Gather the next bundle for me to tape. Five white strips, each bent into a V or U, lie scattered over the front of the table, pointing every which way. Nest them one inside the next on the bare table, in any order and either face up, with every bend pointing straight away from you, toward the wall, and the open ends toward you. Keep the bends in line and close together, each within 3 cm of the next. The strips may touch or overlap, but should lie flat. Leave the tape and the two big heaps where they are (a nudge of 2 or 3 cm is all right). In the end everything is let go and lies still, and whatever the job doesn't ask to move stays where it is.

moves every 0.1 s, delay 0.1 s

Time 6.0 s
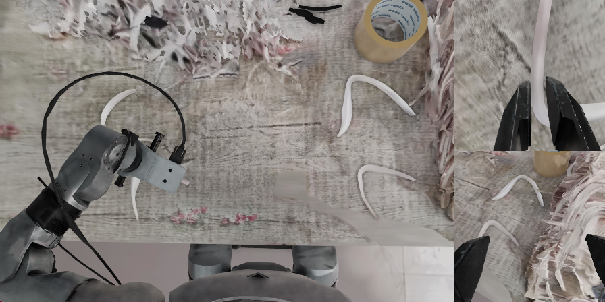C580 R581632251461557572589504545083e568616187 L446668263515599492455500411011e415613228

L500498500
hold
hold
R491507510501496493460 L510494503500502500491
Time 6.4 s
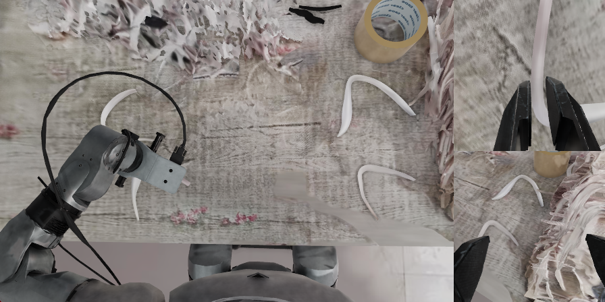C580 R581632251461557572589504545083e568617187 L446668263515598492455500411010e415613229

R482513519502492487460 L521490506500504500491
R482512517502492488461 L519492504500503500491
R481513518502493489480 L519496502499503501491
R478515522502493489492e502502506 L522497504499503502491e509500520
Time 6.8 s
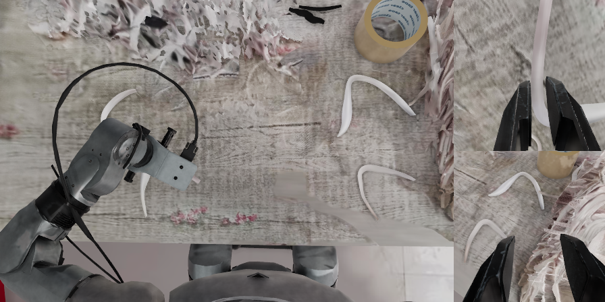C580 R576636256463561570585493551031e568618189 L453665264516598491452499412010e417615233

R473518526502491487500e503502509 L529496507500504501491e513499526
R472519527502490486500 L528500503499504502491
R472519528503489485500 L531503501497504500491
R477516522502490487500 L525501503499503501491
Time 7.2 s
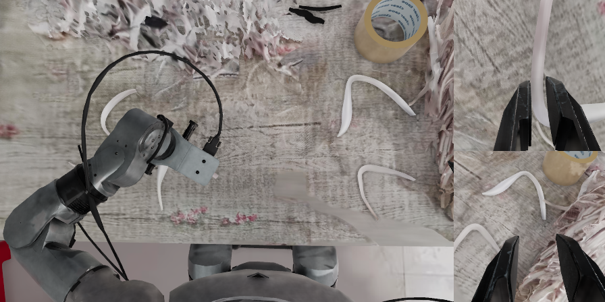C580 R567642266466565568577478560030e569619193 L465663267516598490447500415010e422615241

R477517521501489486500 L523501507500503502491e517497521
R475517523502488484500 L525501508501504502491e519494523
R481513517501491488500 L519502504500503501491
R482513515501490488500 L518504501498503501491
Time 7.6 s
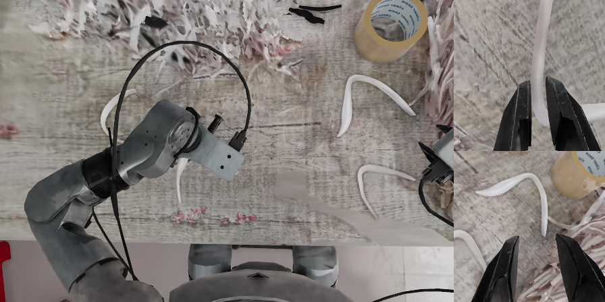C580 R560648274469570564565466568030e571620200 L473663269514598490443500418010e429615248

R481514518502488485500 L521502504499504501491
R479515522502485482500 L526501507500506500491e521493518
R480517520501485482500 L522501507501506501491e520489517
R483516517500486482500 L520503505500506501491
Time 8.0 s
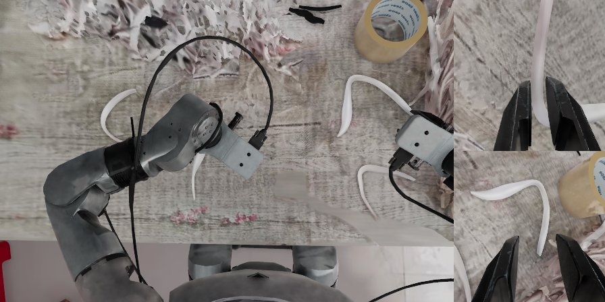C580 R553652281472574561546455576030e572619208 L481662271513599489439500421010e435615253

R485515515500485482500 L520504503499506500491
R487514514501485482500 L519503505500506500491
R488513513501484482500 L518501505501506500491
R489511512500484482500 L516501505501506501491e516490509
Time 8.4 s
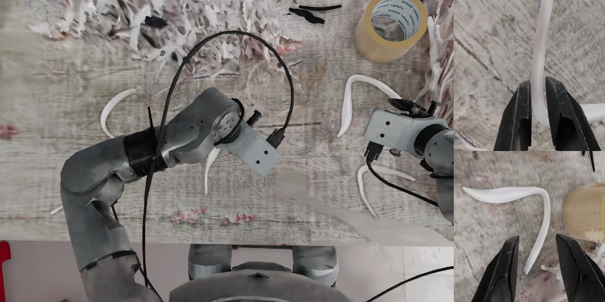C580 R548657287477579557521447582030e572618217 L487664272513598487434499425010e441613256

R490510511500483482500 L514500506502506501491e515488509
R491509510499483482500 L513502503501506500491
R492508509499483483500 L513503502500507500491
R491507509499482484500 L512501503501507500491
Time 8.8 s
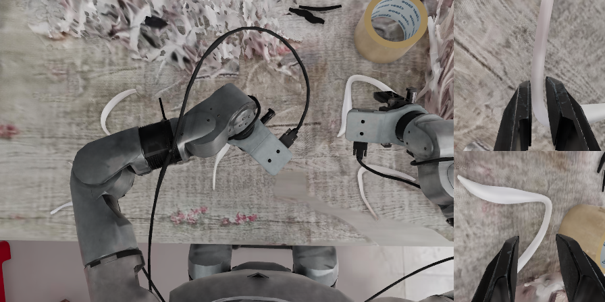C580 R545660290483584551493447585030e571617224 L492664273512598486429499430010e445611259

R492506508499482484500 L511500504501507500491
R492505508500482484500 L510500504501507500491e512492505
R493504508500482484500 L510500504501507500491e512490505
R494503508499481485500 L509501503501507500491
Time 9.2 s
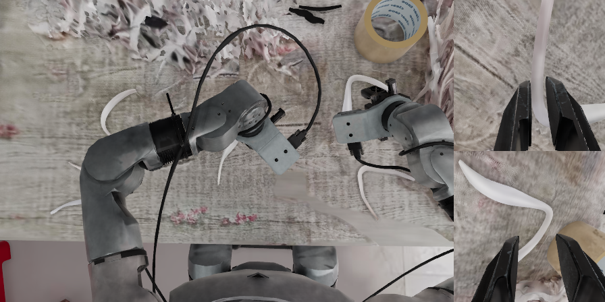C580 R543662293489588546466453581030e569616230 L495664274511598486424499435010e449611260

R494502508498481485500 L508502501500506500491
R495503507498481485500 L508501502501507500491
R495502506498481486500 L508500503501507500491
R496501506498481486500 L507500503502507500491
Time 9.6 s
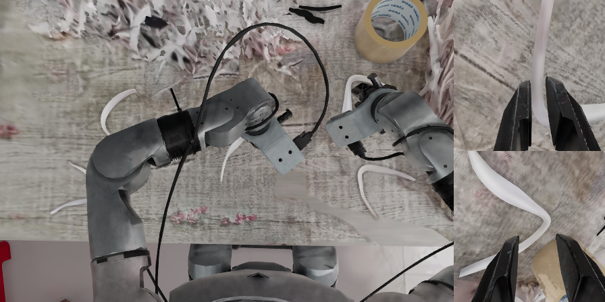C580 R541664294494591541441464572030e566615235 L497666274510598484420499441010e452610260

R495501506497481486500 L506500504502507501491
R495500506497481486500 L505500503502507501491e509492502
R496500505497480487500 L505500504502507501491e509492502
R497500505497480487500 L506501502501507500491
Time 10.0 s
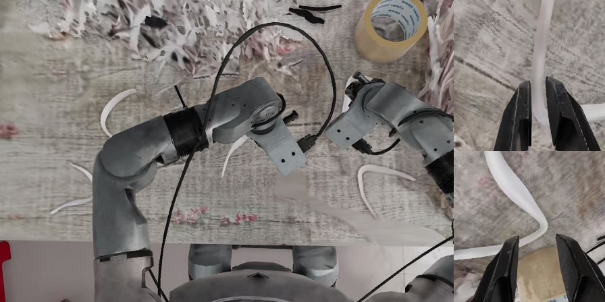C580 R540665296500594535419480556030e563613241 L499666275508598484415499447010e455609261

R496501506496481487500 L507502502500507500491
R496500506498487492500 L506500502501505500491
R498498504499474489500 L503500502
R499496504500458485500 L502499502
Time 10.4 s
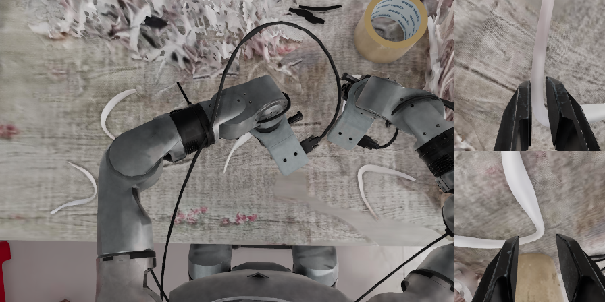C580 R539666296503595532409490540030e560611245 L500667275508598483413499451010e456609261

R499495503500466487500 L502499502
R502499500499483492500 L502499502
R499498501500495498500 L502498502
R497496504 L501499502
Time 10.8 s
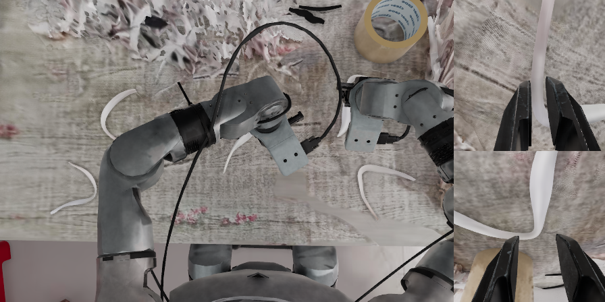C580 R540667296504595531401501511030e559609247 L500667275508598484413499452010e457609261

R496494505
R497494506
R497496504
R499498503
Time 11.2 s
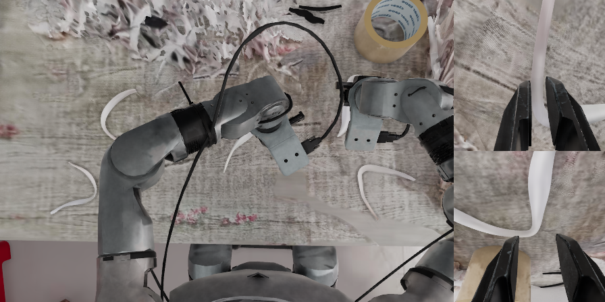C580 R539665297504595532401501510030e559608247 L501667275508598484412499452010e457609261

R499498502
R499499501
hold
hold
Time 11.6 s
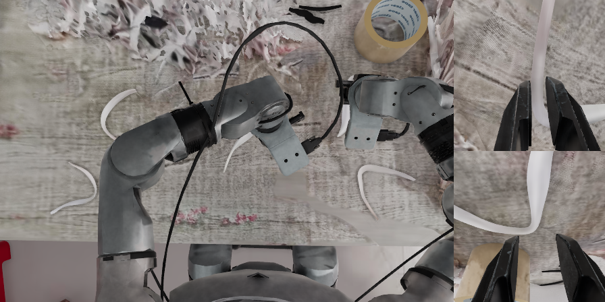C580 R539666297504594533401500510030e558609247 L501667275508598484412499452010e457609261

hold
R500513501 L500508500500498500491
R500527502 L500517500500496500491
R502529502 L500521500500496500491
R505524501 L498519501
R504515501 L498513501
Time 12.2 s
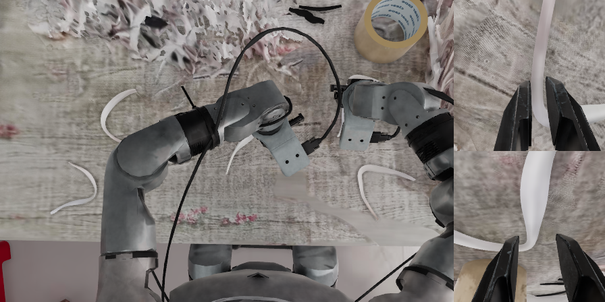C580 R538673298503595533401500510030e556612248 L501672275509598485414500449010e458611261

R503511500 L498510500
R502507500500501499493 L499507499
R502505499500501500493 L499505498
R502505497499500500473 L499504498499500500514
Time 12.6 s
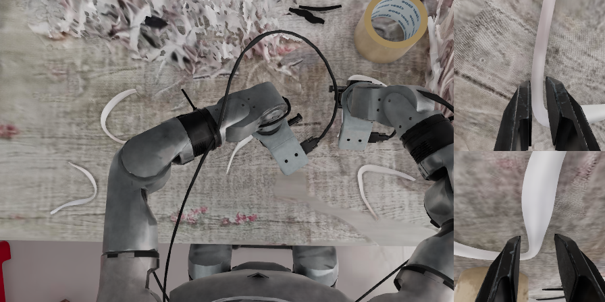C580 R538675299504594534401500511024e556613248 L501674275509599485414500449010e458613260

R502505496499500500475 L499503498499500500506
R502505496498500499488 L499503498
R502505496498500499488 L499503498
R502505496498500499488 L499502499
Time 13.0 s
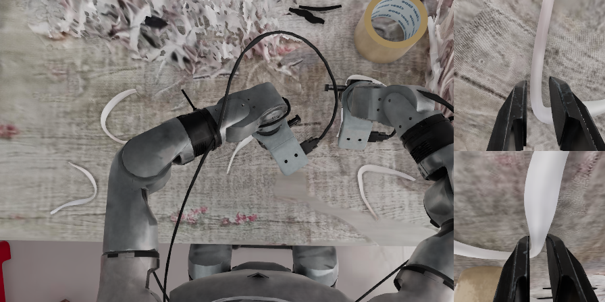C580 R539675299503594534401500511012e556613248 L501674275509598484414499449016e458613260

R501504496
R501504496
R501486496 L500487500
R501468496 L500472500
R497471497 L501475499
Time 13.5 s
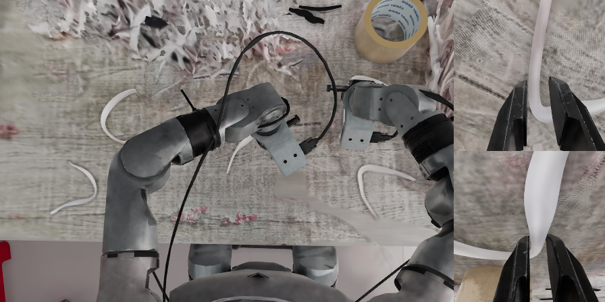C580 R541672297506595531401503512012e556612248 L500671276507599486414499449016e458612261

R492481502501499503490 L502486498
R494493502 L502495499
R497494503 L501496501
R498495503 L501496501
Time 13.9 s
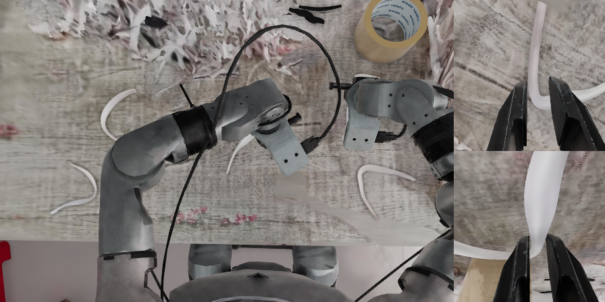C580 R540669297505595531401501511012e558610247 L500669275508599485414499450016e457610261

R498494503 L502496500
R498496502 L501497501
R498497502
hold
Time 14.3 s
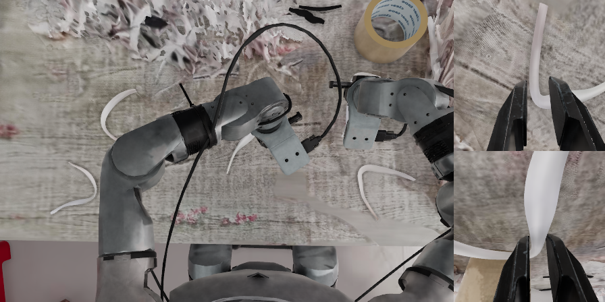C580 R539668298504595532401500511012e558610247 L501668275508598485414499449016e457609261

hold
hold
hold
L486494502502501501511
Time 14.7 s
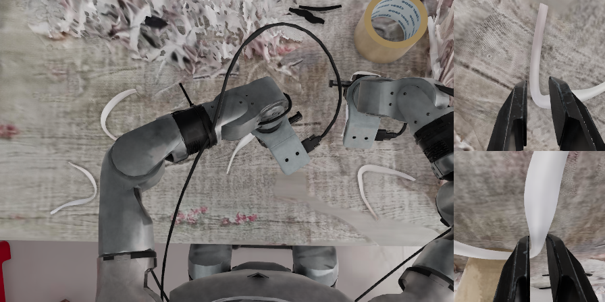C580 R539668298504594533401500511012e558610248 L501668275508598485414499449016e455608261

L472488503504501502511
L476490501504502502506
R492497495500502500490 L477494498503503502500
R484493490500503500490 L470496500504503502500
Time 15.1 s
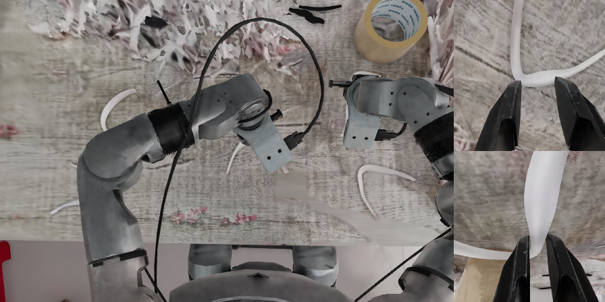C580 R539667298505595532401501512012e558610247 L492664276507599488414500449026e448605260

R477491487501504501490 L460495504505502503500
R484493490500503500490 L474497501503503502500
R480494488500504500490 L475498501503503502500
R473495483500505501490 L469499502504503502500
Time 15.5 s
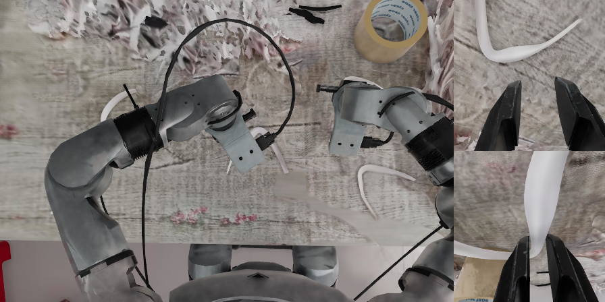C580 R533664294507594532401502516012e558612247 L481662277505599492414500450026e439603257

R464495479500505502490 L460498503505502503500
R475496485500503501490 L474500501503503502500
R477497486500504501490 L474501500502503502500
R475499484500505500490 L468502501502503502500
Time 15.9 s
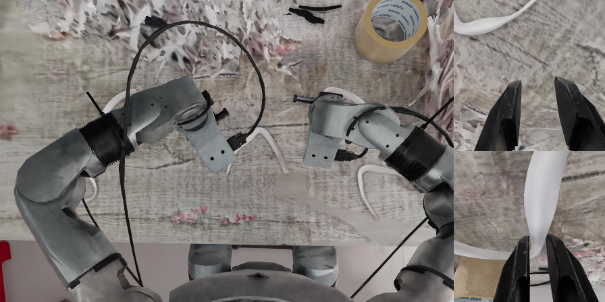C580 R523663289509594532402502521012e555615247 L470660279503600496413501451026e432600253

R468499481500505501490 L458502502503502503500
R480499487501504500490e492499506 L472504500502503503500
R482500487501504500490e492496507 L471504501502502503500
R479502484500504500490 L466504501502502503500
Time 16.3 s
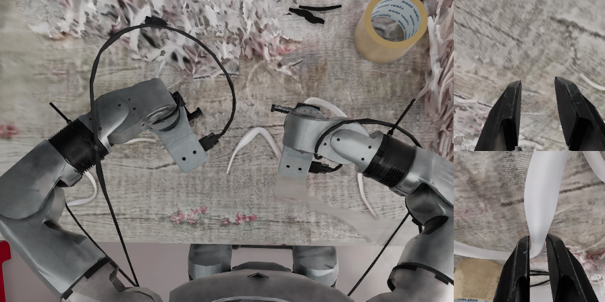C580 R515662285510594533403502526012e551618249 L458660281501600501412502452026e426599248

R471504479499504501490 L457504502503501503500
R482501487500503500490 L470505500502502502500
R483500489501504499490e485498507 L470506500502502502500
R480501487501505499490e481492511 L465506500502502503500
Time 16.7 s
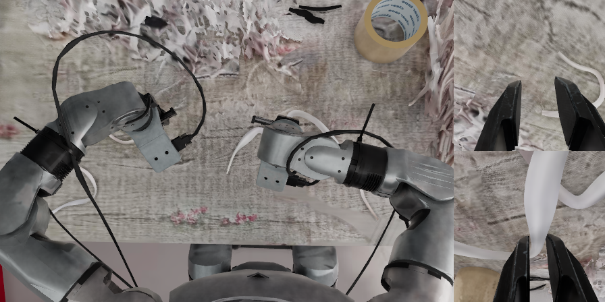C580 R506663280512594531405502530012e545618252 L447659282500600505412502453026e423598244

R474503483501505500490 L457506500502501504500
R473509478499505500490 L459507500502501504500
R470511477499505500490 L461508500502501504500
R470512478499506500490 L463508499502501504500
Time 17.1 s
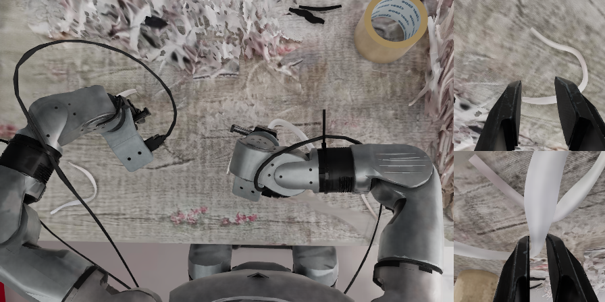C580 R494663273512594531406501533012e536616255 L434660284497599511411502454026e420597241

R482510486500506499490 L471507498501501503500
R494506494500504499490 L473508497
R500503499 L475509497500500502500
Re496488504 L474510497500500503500
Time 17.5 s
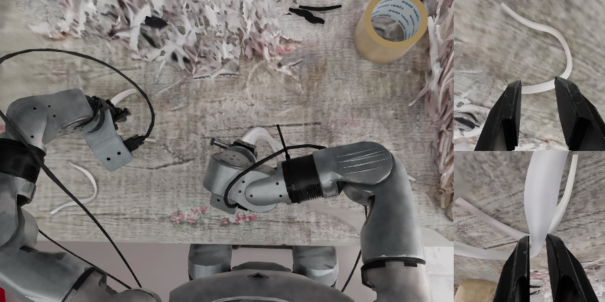C580 R490666270514594530408502538012e528615257 L425661286495599514411502455026e420598240

Re495485505 L479509496
R500502497 L481508496499500503500
R501504495 L485508496
L487508495
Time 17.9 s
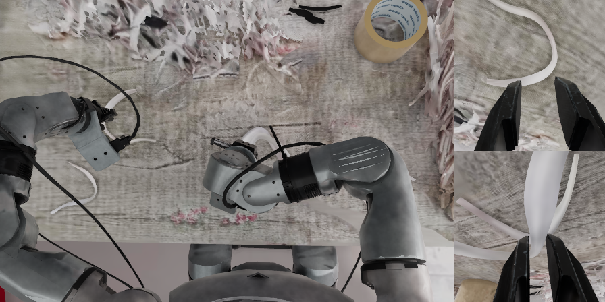C580 R490666270515594529408503539012e527612258 L420662286494598516410502456026e420598241

R498499501e495486504 L488508495
R499499502e494484504 L489508495
R501501499 L489508494498499502500
R501502498 L488508494e498506498
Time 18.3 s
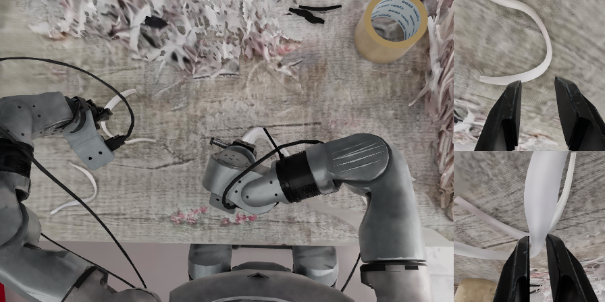C580 R490666270515594530408502538012e526609258 L417662287494598517410502456026e420599241

L491507494
Re496491502 L493504496
Re496491502 L496502497
L496504496
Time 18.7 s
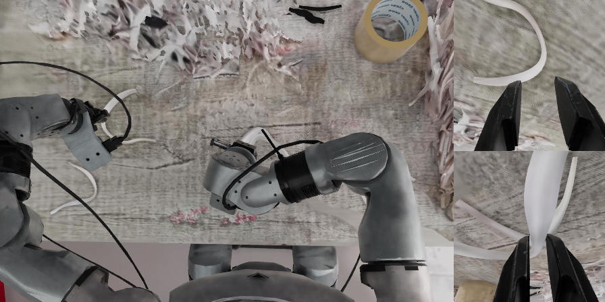C580 R490666270514594530408502538012e525609258 L416663286494598517411502455026e420600241

L496504495
L496504496
L498503497
L498502498
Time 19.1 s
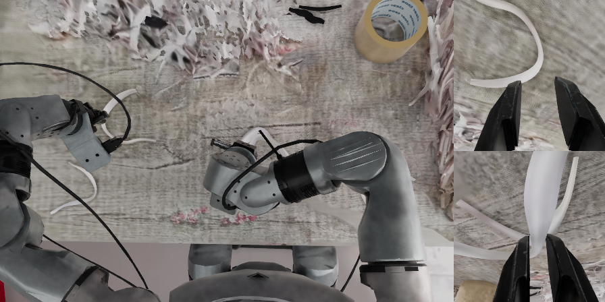C580 R490666270514594530408502539012e525608259 L415664286493599515411500455026e420600241

L500501498
hold
hold
hold
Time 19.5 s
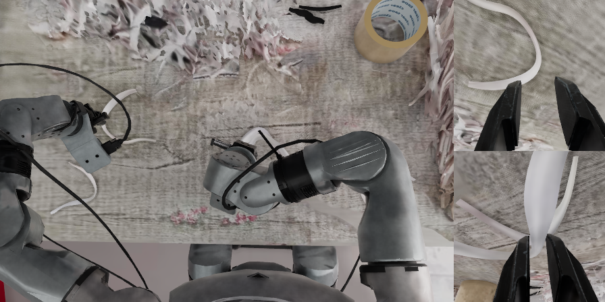C580 R490666270514594530408502538012e525607259 L415664285493599515410500456026e420600241

hold
L498508500501499501500
L498516501501498501500
R497510498 L498520502501497501500
R494519496 L498520503501496500500
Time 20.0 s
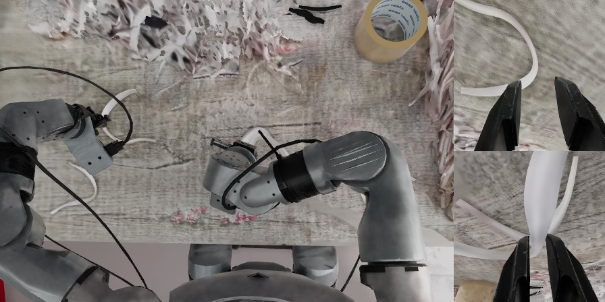C580 R489666270514594530408502538012e524608258 L415669285492599514411499454026e420602241

R496522498e489508497 L498519503501497500500
R500518503e493504498 L499518503
R504513502 L499513502
R503509502 L499509502
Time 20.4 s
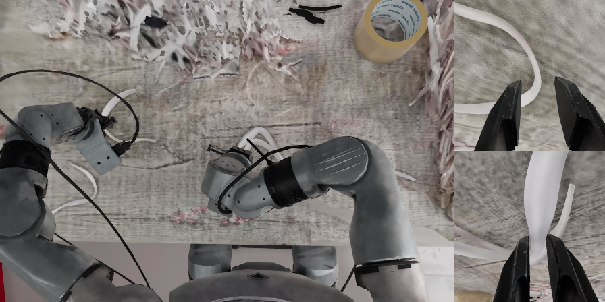C580 R488673269514594530407501537012e521610258 L415676285492599515413500451026e421605243

R502506501 L499505501501500500490
R502504500 L499504501500500501490
R502503500500501500514 L501504500500501500478
R502503499500501500506 L502504499499501500483
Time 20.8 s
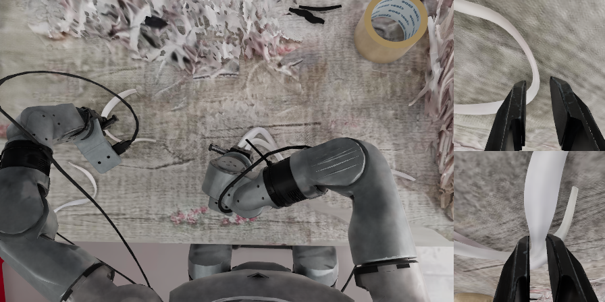C580 R488674269514594531407501538014e521611257 L413676286490598516413500450007e421606243

R502502500 L504504498499501499494
R501502500 L504504498499501499494
L504504498499501499494
L503504498
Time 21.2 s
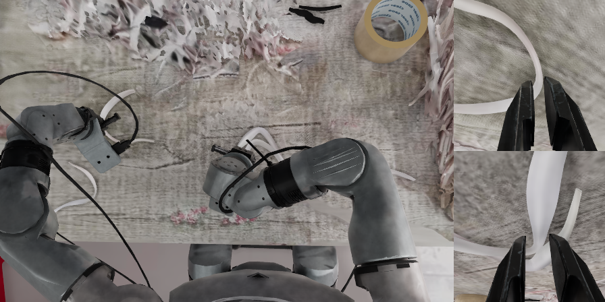C580 R488674269514594530408501539018e521611257 L413676286490598516413500450007e421606243

L503504498
R500486500 L503487498
R500472500 L504470498
R499476499 L505474499
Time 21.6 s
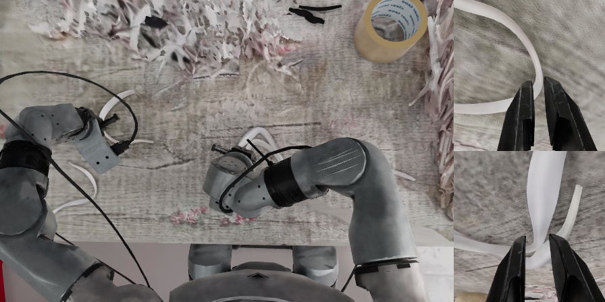C580 R488670270514594532408501538018e521610258 L413672285489598515413498451007e421605242

R499489497 L506487502
R500498497 L505497501
R500498499 L503497503
R500498499 L503497503
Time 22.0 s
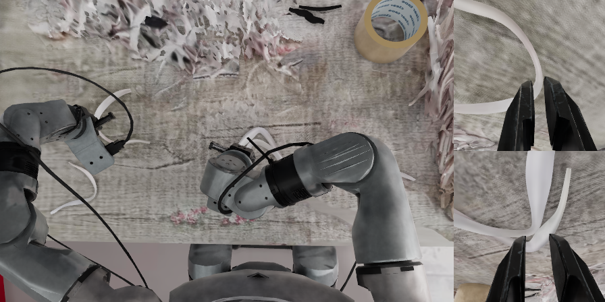C580 R488668269514594531408501538018e522607258 L414669285490598514413498452007e420602241

R500498499 L503497503
L503498503
L502499502
hold
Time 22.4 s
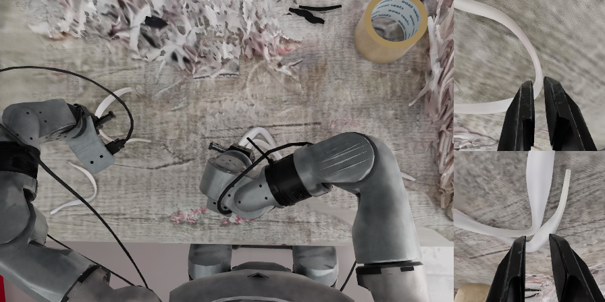C580 R488667269514594531408501539018e523606259 L414669285491598515413499451007e420602241

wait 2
R511494499499501502509 L514495498500508500494
R522487497497503504509 L528491496500515500494
R518489496497502504506 L526492496500514500494
R517492493497500504500 L529495495500512500494
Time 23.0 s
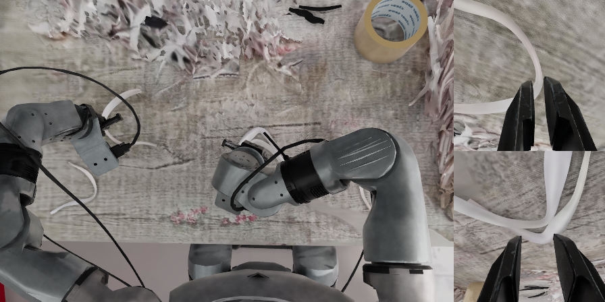C580 R494664269513595529410499543026e529604259 L421666284493598516407500463007e419600240

R522494493497500503500 L533495494500512500494
R530494493497501504500e533487497 L541494493500514500494
R518497493498500503500e521490497 L530496495500510500494
R519499491497500502500 L529497495500510500494
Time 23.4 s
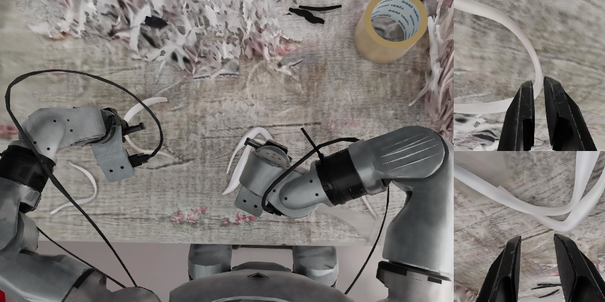C580 R503661268510596526411497545027e540601258 L432665282495599516403499477007e419599239

R521499493497501503500 L534498495500512500494
R527499493497502504500 L542497494501515499494
R516501492497499503500 L530498496501510499494
R516502492496499503500 L530498496501511500494
